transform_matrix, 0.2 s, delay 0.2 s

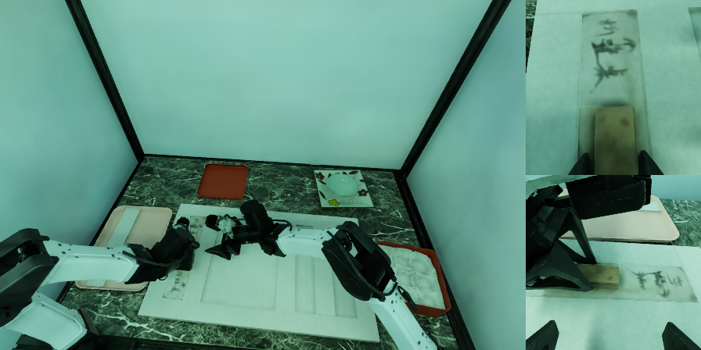R 316 154 69, 4 91 -40, 100 -1 6, 80. L 286 240 32, 64 -2 -77, -4 -100 -1, 39. Camera -111 -31 817, 69 5 -72, 8 -100 1
right matrix: -0.047 0.998 0.037 0.316 0.405 -0.014 0.914 0.154 0.913 0.058 -0.404 0.069; gripper: 0.080
left matrix: 0.770 -0.038 0.637 0.286 -0.033 -0.999 -0.020 0.240 0.637 -0.006 -0.770 0.032; gripper: 0.039

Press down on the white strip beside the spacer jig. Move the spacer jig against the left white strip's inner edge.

right matrix: -0.030 0.999 0.013 0.307 0.429 0.001 0.903 0.165 0.903 0.032 -0.429 0.035
left matrix: 0.763 -0.038 0.645 0.287 -0.032 -0.999 -0.021 0.239 0.645 -0.005 -0.764 0.034; gripper: 0.038
